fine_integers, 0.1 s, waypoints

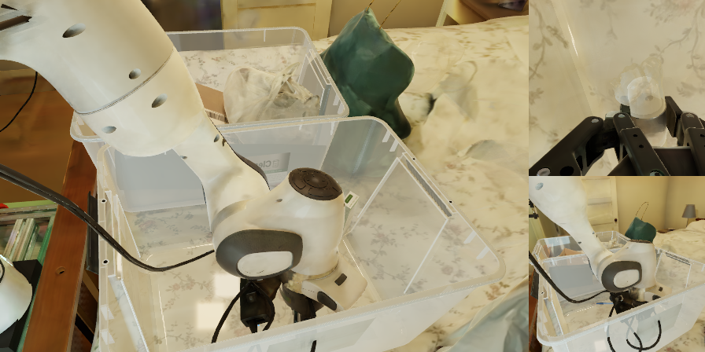R 554 -113 -40, -2 -18 -98, 5 98 -18, 36. Camera 458 -385 670, 8 68 -73, 99 -11 0
55376,-11331,-4038,-814,-31123,2769,3578

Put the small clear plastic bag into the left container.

55511,-10324,-4337,-1151,-31162,2617,22
